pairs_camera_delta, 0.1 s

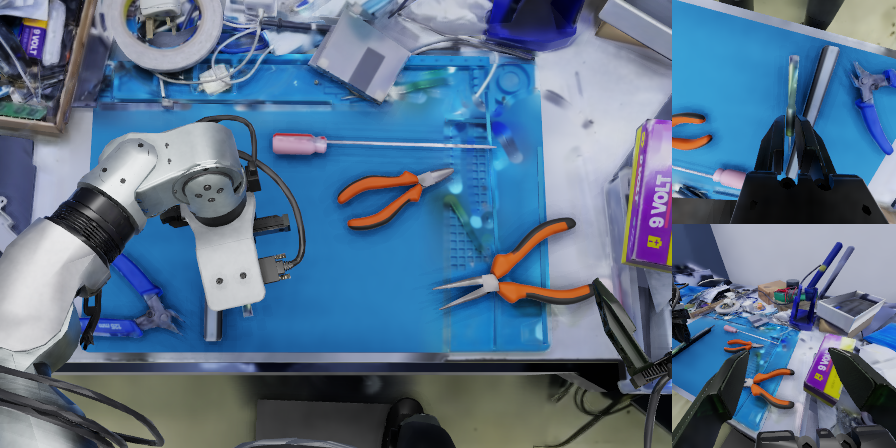R 256 37 685, -41 -82 41, 91 -39 13, 82. L -97 28 816, 4 46 89, -98 20 -6, 10. Camera 847, 2 -19 -98

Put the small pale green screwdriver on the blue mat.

R: position x=+0 y=+0 z=+0 grip=+1 | L: position x=+8 y=+6 z=+8 rotation rx=+0.4 ry=+0.9 rz=+8.2 grip=-10
